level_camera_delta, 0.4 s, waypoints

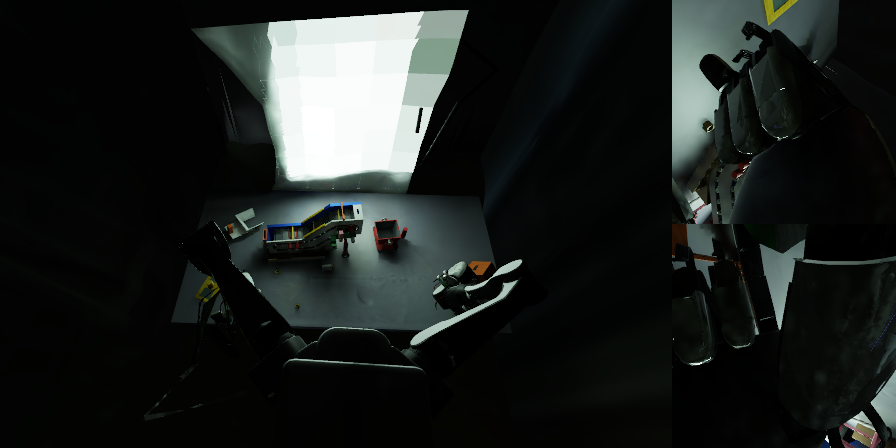R 501 1192 464, 45 86 -25, -27 -13 -95, 64, tips 28 115 76, 30 27 82, 27 73 8, 43 70 -3, 56 69 -17. L -295 1165 426, 16 98 9, -51 1 86, 38, tips 26 -101 81, 27 -37 83, 22 -72 16, 38 -71 6, 54 -70 -5. Camera 1221, 1 84 54, 100 -2 0

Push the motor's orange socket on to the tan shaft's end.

R500506498500499501447t501493500i501506499 L501500500499499499499t500501500i500500500m500500500r500500500
